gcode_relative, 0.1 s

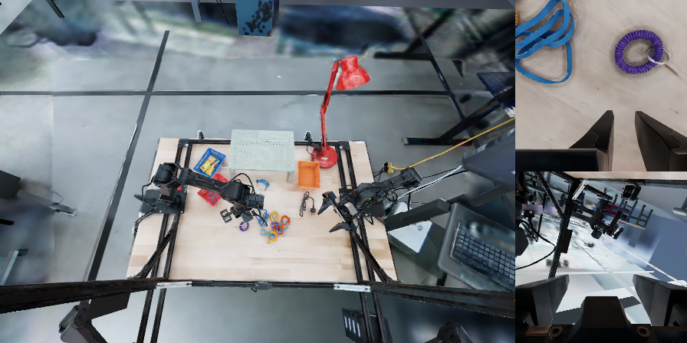R -127 -249 198, -59 81 -2, -76 -56 -32, 79. L -64 98 82, -6 -5 -100, -53 85 -1, 15. Camera -307 26 1043, 43 0 -90, 1 -100 0

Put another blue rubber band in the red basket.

T2 G91 G1 X-12.2 Y-20.5 Z-2.1 A-0.3 B0.5 C1.9 S13.4
